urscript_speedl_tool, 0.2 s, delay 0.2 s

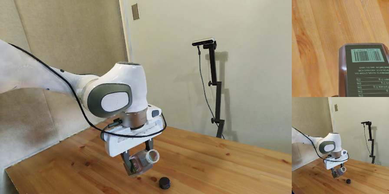R -68 361 467, -5 100 7, 81 0 59, 64. Camera 472, -3 27 96, 99 12 0

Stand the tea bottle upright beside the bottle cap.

speedl(in_tool([-0.118, 0.042, 0.006, -0.05, -0.64, -0.26]), a=5)
rq_move(69)
